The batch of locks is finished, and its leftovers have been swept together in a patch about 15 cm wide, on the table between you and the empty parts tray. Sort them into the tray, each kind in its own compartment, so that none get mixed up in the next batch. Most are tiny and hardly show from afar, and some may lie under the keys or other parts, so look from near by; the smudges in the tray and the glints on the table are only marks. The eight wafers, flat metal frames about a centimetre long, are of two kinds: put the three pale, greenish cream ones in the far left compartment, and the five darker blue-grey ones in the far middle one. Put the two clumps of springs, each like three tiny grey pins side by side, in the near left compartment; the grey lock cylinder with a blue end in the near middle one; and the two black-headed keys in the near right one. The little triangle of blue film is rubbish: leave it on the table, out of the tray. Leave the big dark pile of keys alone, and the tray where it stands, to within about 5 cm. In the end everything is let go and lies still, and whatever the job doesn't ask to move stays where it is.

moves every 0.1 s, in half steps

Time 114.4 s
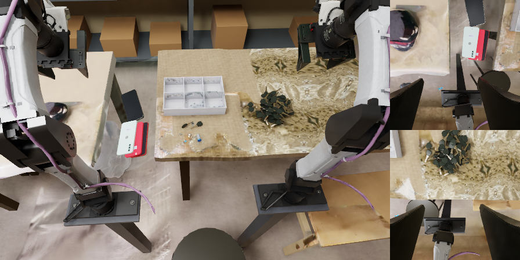C556 R588620384496588547600499510087 L417621373495588546600501509087

R474516496500486500490
R450532492497472499490
R451526489500474500494
R447518485504474500489
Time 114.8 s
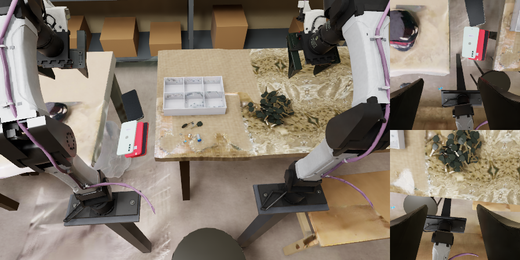C556 R582627384492590543598500520075 L417621373495588546600501509087

R440518484508472498489
R429526480506470499494
R449518484504478500500
R451520485504480500490
